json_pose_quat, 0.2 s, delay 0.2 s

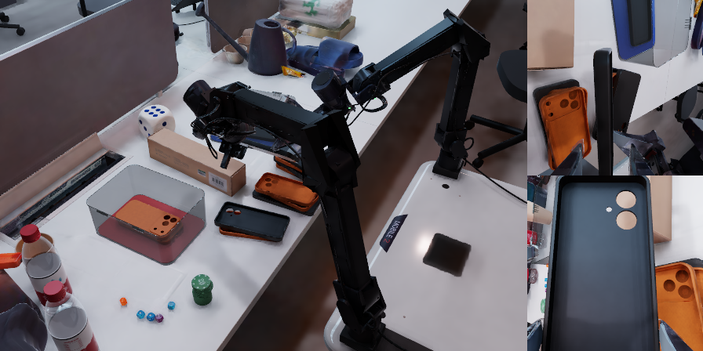R 336 24 147, 55 58 -60, 0 -72 -70, 81. L 401 83 193, 14 -70 -70, 3 -70 71, 34. Camera -120 866 853, 40 -66 -63, -85 -52 0
{"right": {"position": [0.336, 0.024, 0.147], "rotation": [0.361, -0.887, 0.108, -0.266], "gripper": 0.081}, "left": {"position": [0.401, 0.083, 0.193], "rotation": [0.384, 0.921, 0.042, 0.057], "gripper": 0.034}}

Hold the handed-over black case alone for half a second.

{"right": {"rotation": [0.361, -0.887, 0.108, -0.267], "gripper": 0.067}, "left": {"position": [0.406, 0.072, 0.176], "rotation": [0.378, 0.923, 0.050, 0.059]}}
